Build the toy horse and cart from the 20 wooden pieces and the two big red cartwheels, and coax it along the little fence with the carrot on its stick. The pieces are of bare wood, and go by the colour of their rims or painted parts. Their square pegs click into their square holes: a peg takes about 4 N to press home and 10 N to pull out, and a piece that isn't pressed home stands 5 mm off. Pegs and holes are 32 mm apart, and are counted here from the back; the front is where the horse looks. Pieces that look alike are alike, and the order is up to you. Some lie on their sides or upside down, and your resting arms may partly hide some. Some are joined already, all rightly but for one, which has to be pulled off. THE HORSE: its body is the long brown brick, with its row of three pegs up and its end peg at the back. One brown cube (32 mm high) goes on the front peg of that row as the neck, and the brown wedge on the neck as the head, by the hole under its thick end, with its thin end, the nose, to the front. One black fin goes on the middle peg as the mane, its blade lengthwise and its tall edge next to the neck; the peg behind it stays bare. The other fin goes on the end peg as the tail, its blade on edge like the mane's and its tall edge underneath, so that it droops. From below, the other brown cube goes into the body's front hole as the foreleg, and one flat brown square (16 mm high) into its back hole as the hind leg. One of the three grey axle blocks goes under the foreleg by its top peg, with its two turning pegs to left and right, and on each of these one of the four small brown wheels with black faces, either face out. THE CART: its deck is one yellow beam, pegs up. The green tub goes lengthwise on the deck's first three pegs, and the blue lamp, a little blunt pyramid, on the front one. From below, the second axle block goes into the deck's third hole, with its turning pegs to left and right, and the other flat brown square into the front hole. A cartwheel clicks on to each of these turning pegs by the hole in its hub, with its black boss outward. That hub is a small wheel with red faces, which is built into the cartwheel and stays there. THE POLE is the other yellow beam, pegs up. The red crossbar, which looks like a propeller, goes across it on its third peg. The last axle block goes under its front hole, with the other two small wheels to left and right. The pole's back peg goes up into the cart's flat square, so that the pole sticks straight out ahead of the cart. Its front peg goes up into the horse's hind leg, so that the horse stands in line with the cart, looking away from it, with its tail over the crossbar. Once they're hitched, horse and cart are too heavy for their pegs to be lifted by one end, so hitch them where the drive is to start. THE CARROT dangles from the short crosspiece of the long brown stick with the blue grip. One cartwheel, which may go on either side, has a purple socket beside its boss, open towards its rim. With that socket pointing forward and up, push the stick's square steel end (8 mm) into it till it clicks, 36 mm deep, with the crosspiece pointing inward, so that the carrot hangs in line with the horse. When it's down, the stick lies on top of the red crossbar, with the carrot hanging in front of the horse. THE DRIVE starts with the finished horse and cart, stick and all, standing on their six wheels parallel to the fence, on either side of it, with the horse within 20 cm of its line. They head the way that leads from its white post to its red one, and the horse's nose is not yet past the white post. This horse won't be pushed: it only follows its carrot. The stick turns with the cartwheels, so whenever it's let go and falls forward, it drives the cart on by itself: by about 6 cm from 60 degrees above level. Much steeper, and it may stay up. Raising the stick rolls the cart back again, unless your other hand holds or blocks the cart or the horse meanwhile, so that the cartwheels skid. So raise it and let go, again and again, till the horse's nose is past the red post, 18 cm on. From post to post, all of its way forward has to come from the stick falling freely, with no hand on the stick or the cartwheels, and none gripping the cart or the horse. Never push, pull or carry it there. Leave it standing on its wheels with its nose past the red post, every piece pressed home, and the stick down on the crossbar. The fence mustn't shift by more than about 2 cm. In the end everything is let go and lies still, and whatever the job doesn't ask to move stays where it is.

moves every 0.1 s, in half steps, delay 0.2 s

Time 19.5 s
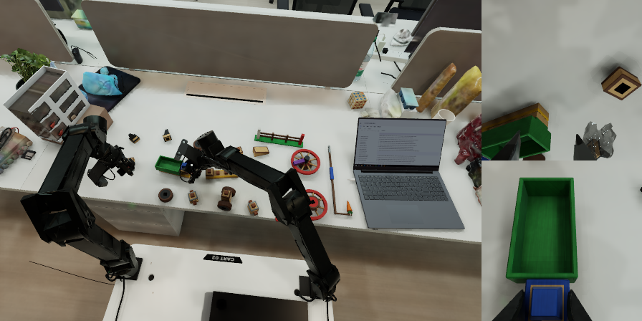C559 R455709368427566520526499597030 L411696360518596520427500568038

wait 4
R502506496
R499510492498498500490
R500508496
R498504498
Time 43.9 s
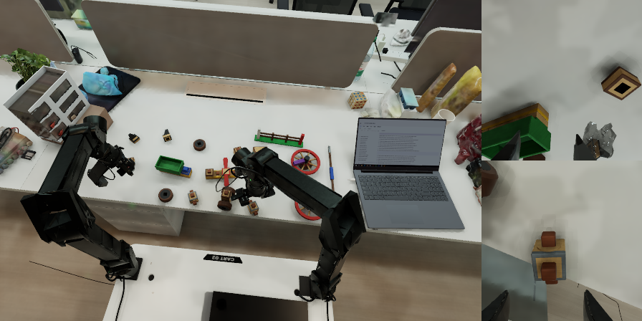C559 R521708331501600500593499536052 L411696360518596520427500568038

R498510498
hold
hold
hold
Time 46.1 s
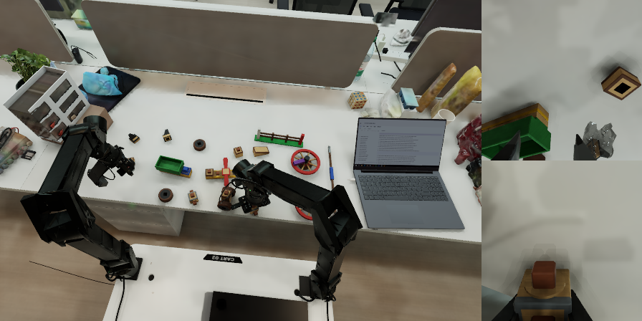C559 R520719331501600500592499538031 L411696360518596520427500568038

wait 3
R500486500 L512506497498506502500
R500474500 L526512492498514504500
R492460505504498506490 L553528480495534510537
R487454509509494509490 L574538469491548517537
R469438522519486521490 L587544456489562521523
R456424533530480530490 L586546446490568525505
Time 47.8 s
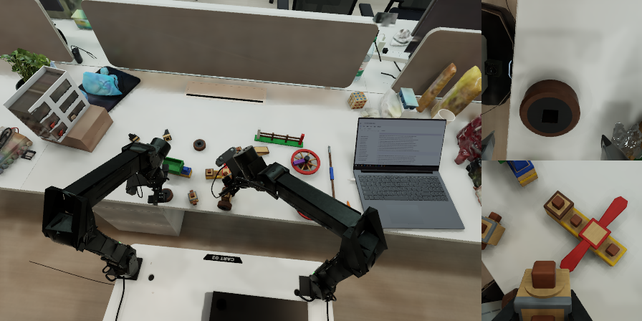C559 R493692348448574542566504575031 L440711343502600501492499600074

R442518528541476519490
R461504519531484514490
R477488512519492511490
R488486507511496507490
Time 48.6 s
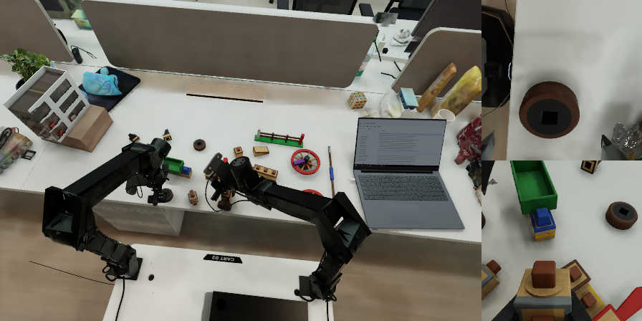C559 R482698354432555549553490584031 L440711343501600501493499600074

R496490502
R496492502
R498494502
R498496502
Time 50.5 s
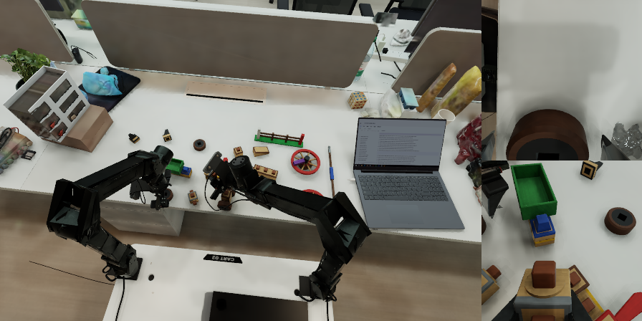C559 R481697355431553550553490584031 L439721342501600501493499600074

L498498500498498500460
L500498500500500500460
L500498500500500500460
L500498500500500500460
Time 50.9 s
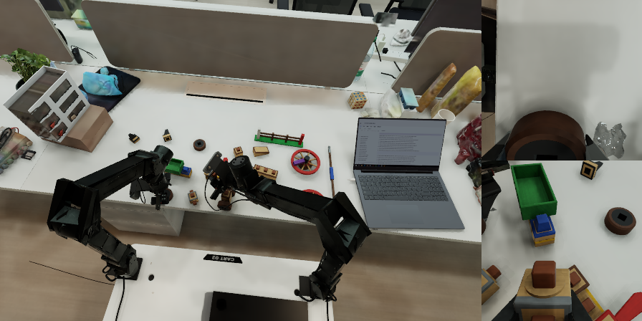C559 R481697355431553550553490584031 L439721342501600500493500600051

L500500500500500500460
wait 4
R498502500500492498490 L500486502
R496506500500486496490 L500474502
R496510500500466494490 L508470503502500496490
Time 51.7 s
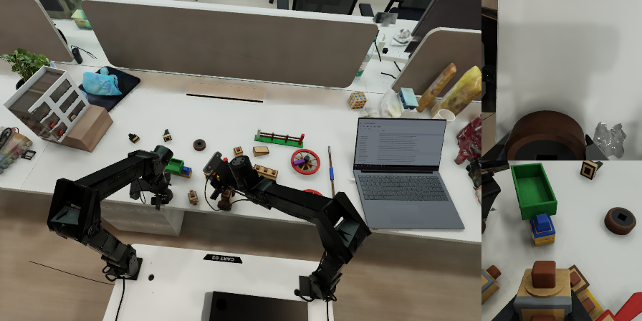C559 R481697355430553548550489586031 L439719343501600501493500600051

R498514498499450492490 L516470505501500492490
R502508494500440498490 L543462515503502482490
R505502490500436502490 L564456524506502474490
R505498486498450504490 L584442530508504465490
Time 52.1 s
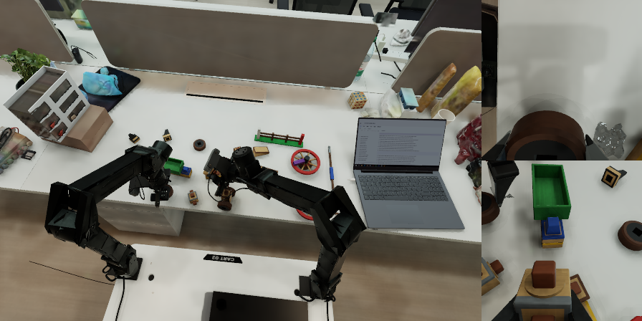C559 R480698356421554530528488595031 L442713345505600503494498600051

R507498483498466506490 L594430532507506459490
R503502484498482504490 L598418525507508457490
R501502490498492500490 L595416517505508458490
R502502494 L585418510501508462490
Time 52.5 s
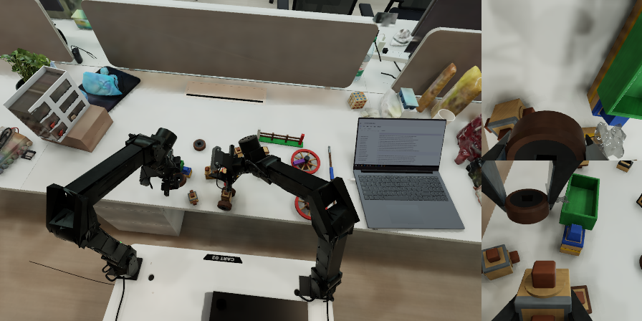C559 R481697356415551511505488599031 L458700352528596509497491600051

R502502494 L575424505502508466490
R501504492 L554448500500506474490
R501504492 L540466499499504480490
R500502494 L526490500499502488490
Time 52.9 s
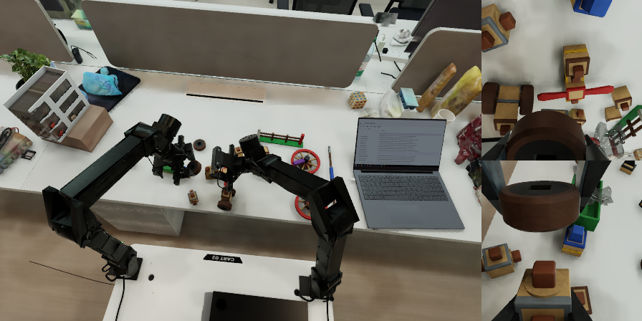C559 R481697355415551510504488599031 L472686354548587510499489599051

R500502496 L520504501500500494490
L518510501
L516510499498502496490
L514508499
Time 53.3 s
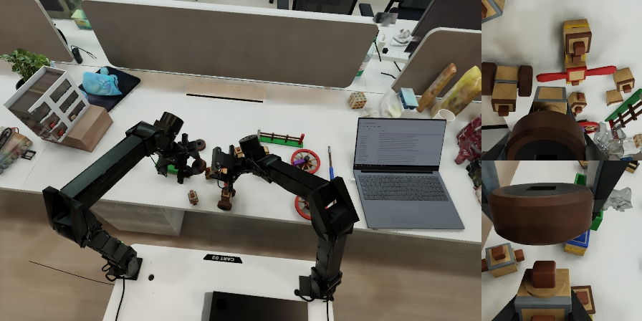C559 R481697355415552509504489599031 L475686354551586510499489599051

L512504497
L510502499
L508500499
L508500499
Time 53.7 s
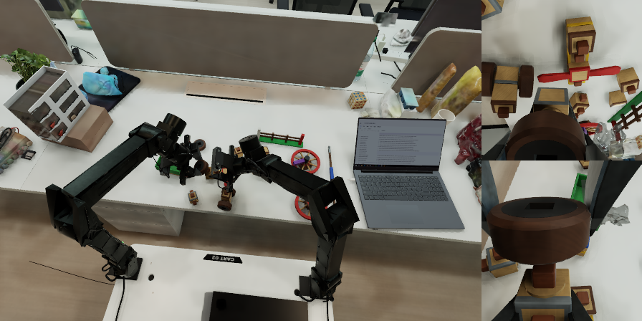C559 R481697355415552509504489599031 L476687353551586509500490599051

L508500499
L506500500
L506500500
hold
hold
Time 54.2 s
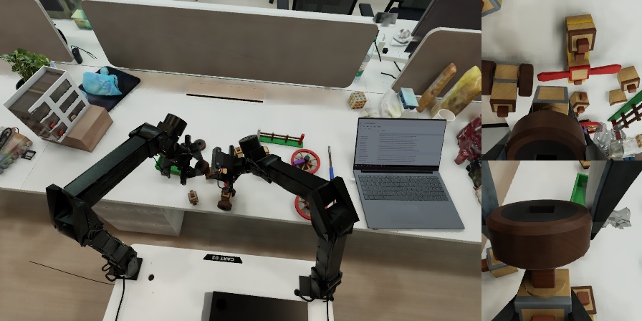C559 R481697355415552509504489599031 L476687353552585509500490599051

hold
hold
L504504500
L506508500500500498490
L506510502
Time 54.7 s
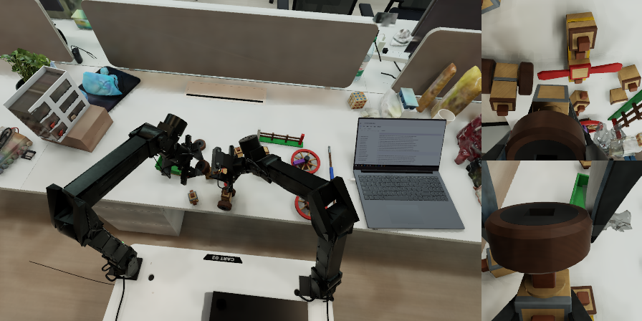C559 R481697355415552509504489599031 L477687353552585509500490599051

L504508502
L504504502
hold
L502502500
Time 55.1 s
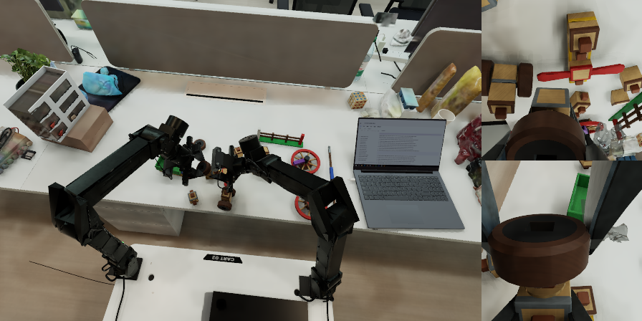C559 R481697355415552509504489599031 L478689353553585508500490600051

hold
hold
hold
hold
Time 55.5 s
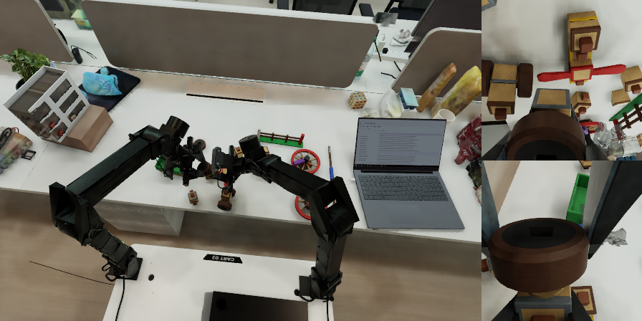C559 R481697355415552509504489599031 L478689353553584508500490600051

L500500502
L502502502
hold
L502504502
L502506500
L502506500
L502506502
L504508502
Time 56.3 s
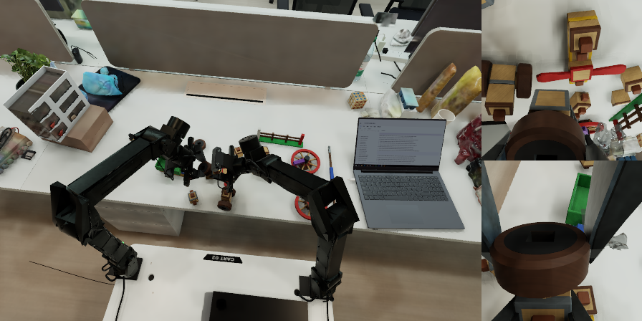C559 R481697355415552509504489599031 L479690354553584508500490600051

L504508502
L506512500
L508516499
R498496500 L506516500498500500490
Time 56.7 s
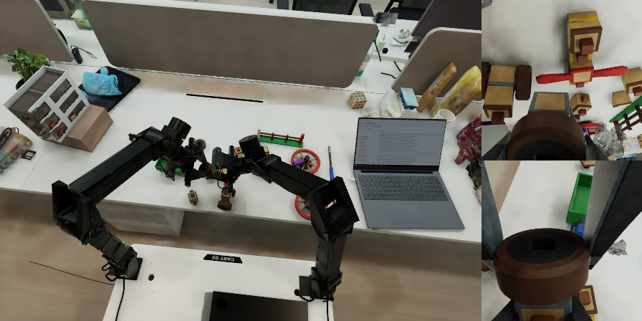C559 R482697355415552509504490599031 L479691354553584509500490600051

R496490500 L502514498
R494490498502496506490 L502510496
R494490498502496506490 L502508496496500502490
R494488498502496506490 L502506494
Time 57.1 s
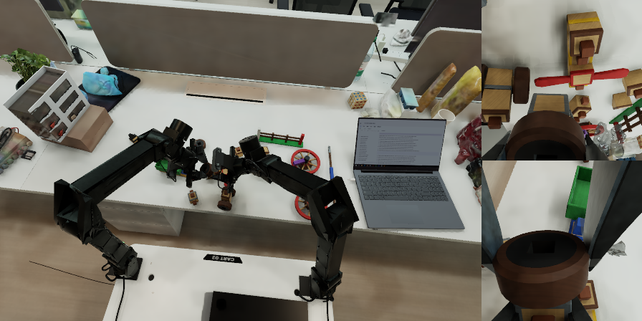C559 R482698355416553509505490599031 L480692354553584509499490599051

R496490496 L500506494
R498494498 L500506494
R498494498 L500506494
R498494498 L500506496
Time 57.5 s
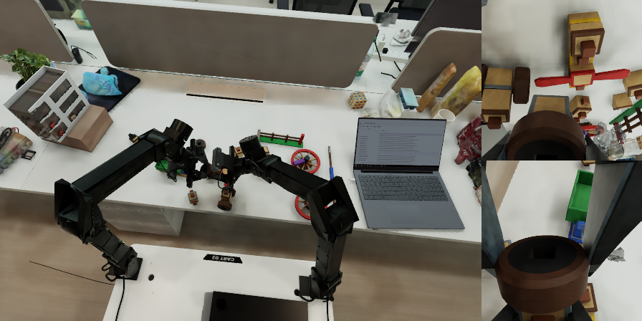C559 R482698355415552509504489599031 L480692354553584508499490600051

R498494498 L500506496
R498494498 L500506496
R496494500 L500506496
R496494500 L500504496
R496494498 L498506498
R496494498 L498508498
R494492498 L498510496
R494492496 L498512496
R494492496 L500512496
R494492498 L500510496498502502490
R494490498 L500510498
R494490498 L500510496
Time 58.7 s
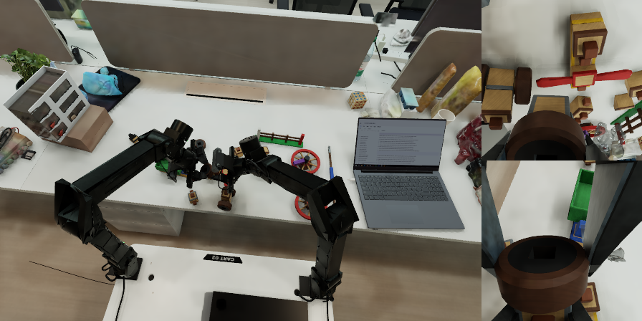C559 R482698354415552508504490599031 L480693353553584508499491600051

R494492498 L500510498
R494490498 L500510498
R494490498 L500510496
R494492498 L500510496
R494492498 L500510498
R494492498 L500510498
R496494500 L496498500500500502490
R500496504 L492486505502498502490
R500496502 L494490504502500500514
L496494502502500500512
R504504502 L498498502502500500509
R521532509495510486490 L498496504
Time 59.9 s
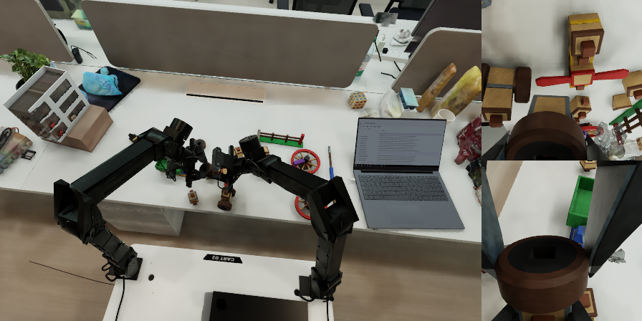C559 R479693354411546506500487599031 L480692354552585508499491600061

R527546510491514483490 L496496504
R523540510493512484490 L496496504
R517526507489510489490 L496496504
R512518503483510491490 L498496504
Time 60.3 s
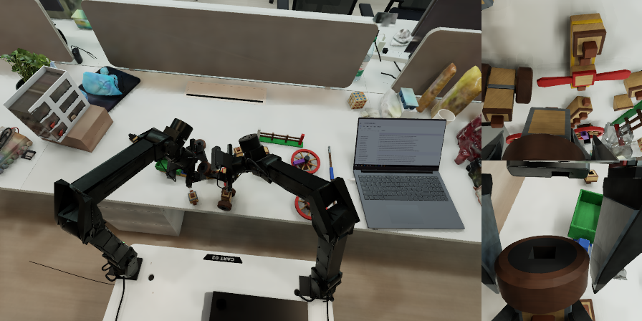C559 R481695354413549508502488599031 L480692353552585508499491600061

R514510503467516490490 L500496504
R518506503455520487490
R526506498439528484490 L492484501
R532508494431532481490 L484472497
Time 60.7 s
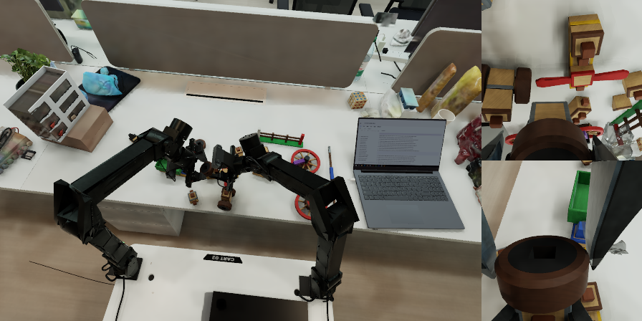C559 R482696355416555505509504600031 L480692354552585509499490600061

R539506491426536479490 L483474509498498500500
R539502485426536477490 L488484523494494502500
R539496477428538477490 L492508557491486509513
R538492473428538475490 L490524583489480513513
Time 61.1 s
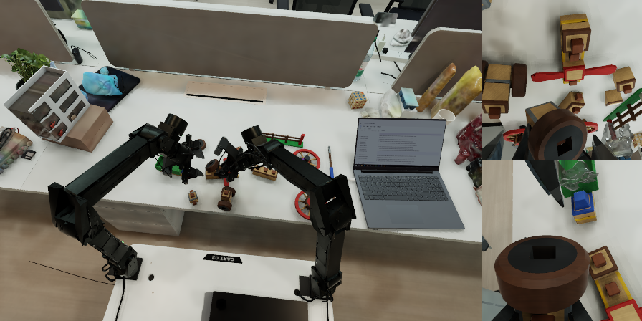C559 R488694354423564497531542585031 L477687357552585511497489599062

R540486471428538475490 L481544606487474519507
R542484467428538473490 L474552614487470521500
R540484467434536474490 L464566611485468521500
R536482467442532476490 L459572605485468521500
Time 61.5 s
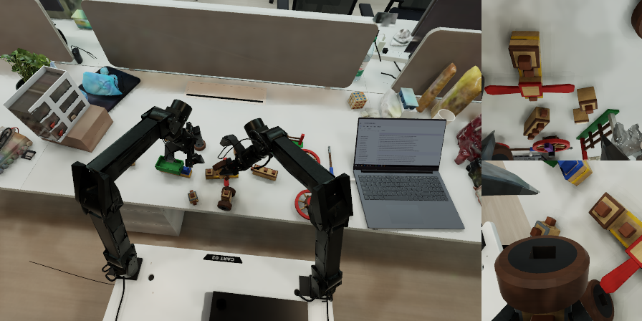C559 R494690350430570485555566551031 L474693377541590512484494599074

R526488474457524483490 L458572587487470519500
R519494479469516486490 L459570571489474517500
R511500487483508491490 L469550546491482511500
R505502492492504495490 L478534526493486509500
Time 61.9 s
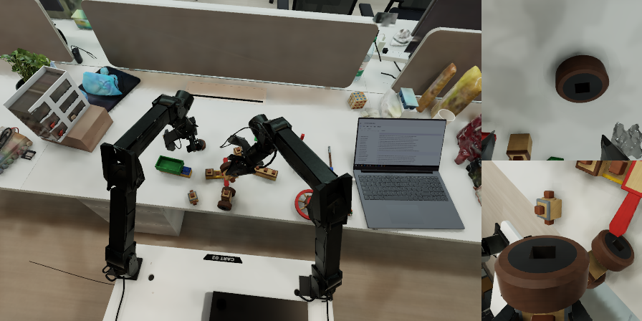C559 R499687346435572476569569522031 L466708397527595512465498594074

R504502496 L491514509496492504500
R504502496 L496506500
R504502496 L500504498
R504504496 L500504498
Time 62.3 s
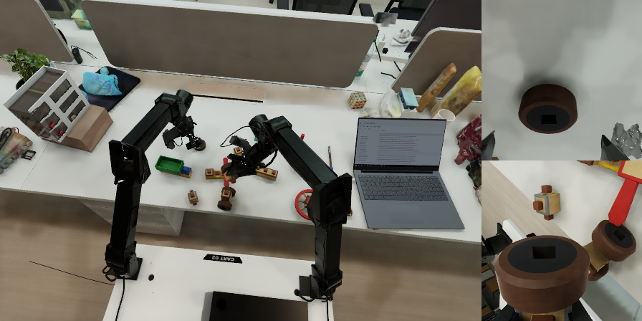C559 R499687346435572476569569520031 L464711399524596512462498592074

R504502498 L500504498
L500504498
L500504498
hold
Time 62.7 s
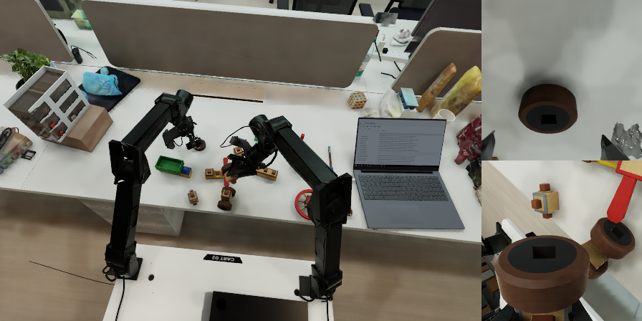C559 R500687346436573475570569519031 L464711399524596512461499592074

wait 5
L504512500
L508526499
L512534503
L515536507500502500500
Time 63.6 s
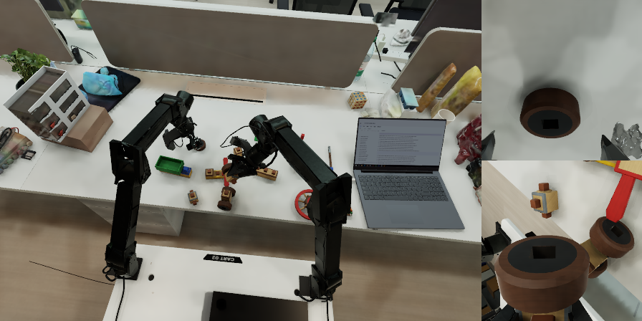C559 R500687346436573475570568519031 L465714398524597510461500592074

L511530509
L507524508
L505510508
L504506506
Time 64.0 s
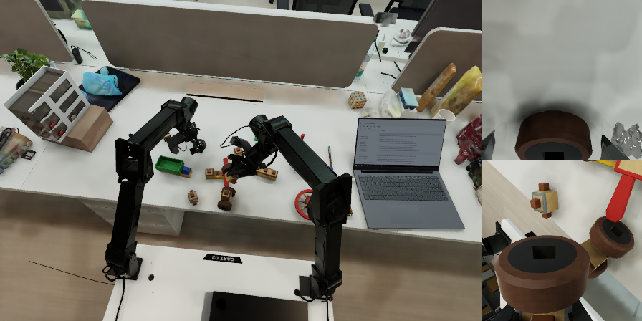C559 R500687346436573475570568519031 L466720399524597509462501592074

L502500504
hold
L500498502502500500460
L500498502502500500460
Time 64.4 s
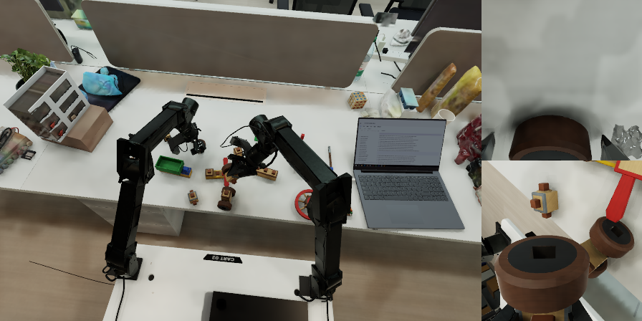C559 R500687346436573475570568519031 L467721399524597509462500592074

L500496502502500500460
L500496500502500500460
L500498500500500500460
L500498500500500500460
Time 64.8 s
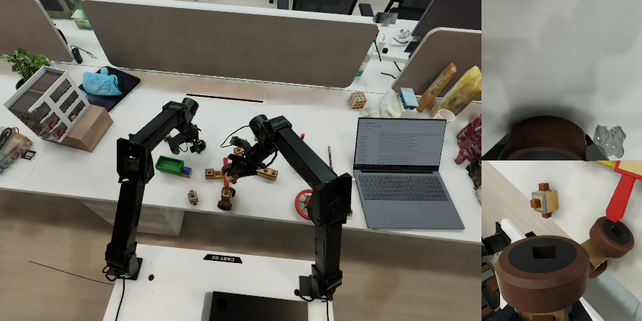C559 R500687346436573475570568519031 L467721399524596510462500592051

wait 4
L500486500
L500476500
L502466494
L501462484502502502490
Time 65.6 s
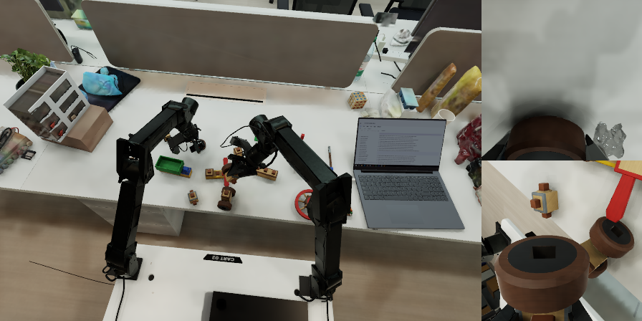C559 R500687346436573475570568519031 L467719400524596510462500592051

L504444466505506508490
L507432451509510511490
L507422429511516515490
L502414418513518519490
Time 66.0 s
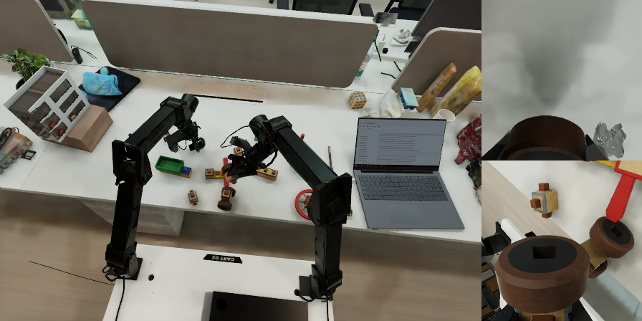C559 R500687346436573475570568519031 L468709394521597512465496593051

L496414412515520521490
L490420408516520523490
L483428403520522527490
L479432399522524527490
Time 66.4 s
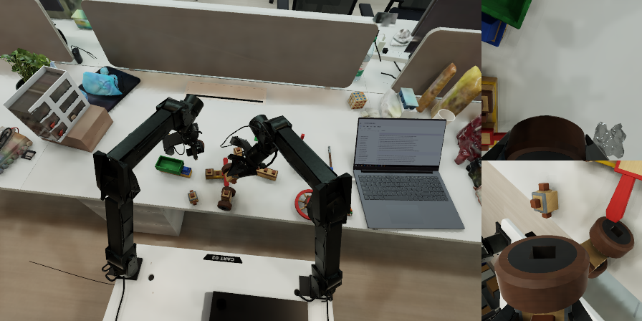C559 R500687346436573475570568519031 L468692377511598519477484596051

L473440400530528530490
L467446402536530534490
L474456420545532535490
L483464435551534535490
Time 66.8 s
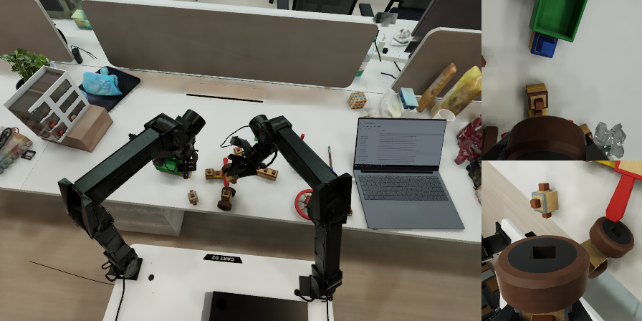C559 R500687346436573475570568519031 L464680355498593536500464593051

L507472461556534530490
L527474478562532528490
L564478492566528522490
L590478494567526515490
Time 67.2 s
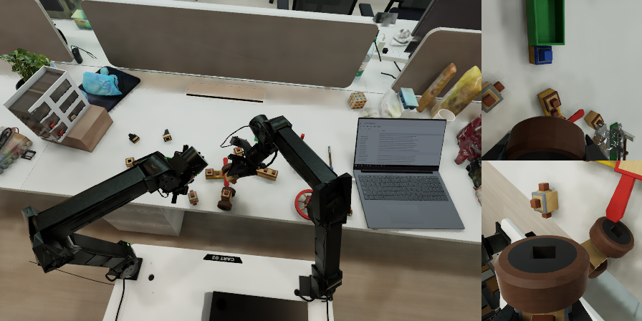C559 R500687346436573475570568519031 L465675344494575566530439573051

R500500498500502496490 L611482488563520508490
R500502498499504490490 L619486482558514502490
R500500498500508476490 L612496470550510497490
R502498498500512466490 L606502461544508493490
